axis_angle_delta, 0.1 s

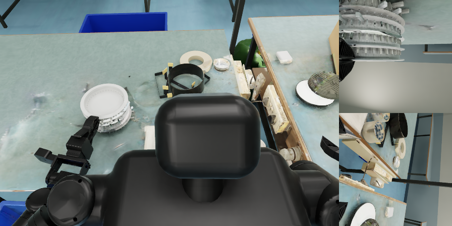R 268 -433 144, 88 38 -28, 40 -91 4, 94. L 360 333 100, 98 -21 0, 0 0 100, 4. Camera -155 44 769, 63 3 -78, 0 -100 -3

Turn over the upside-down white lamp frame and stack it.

left position: 0.0 0.1 -0.4; rotation: 0.36 -0.44 0.82 0.1; gripper: 0.0
